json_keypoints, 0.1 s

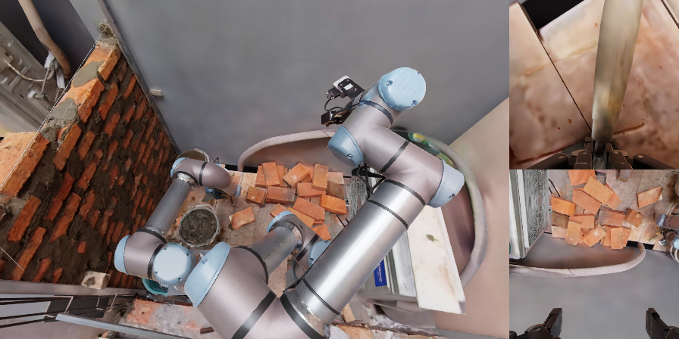R 372 -292 1044, 50 -1 -87, -1 100 -1, 88. L 642 243 18, 6 8 -100, -64 -76 -10, 13. Camera -108 -19 1615, 49 0 -87, -2 -100 -1
{"right": {"points": [312.4, -291.6, 1147.9, 372.6, -346.3, 1044.6, 371.6, -238.7, 1043.1]}, "left": {"points": [635.4, 233.1, 137.1, 631.8, 230.1, 16.1, 653.1, 255.5, 19.4]}}

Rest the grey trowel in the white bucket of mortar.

{"left": {"points": [628.8, 232.0, 146.2, 629.6, 233.9, 25.8, 642.5, 249.2, 27.8]}}
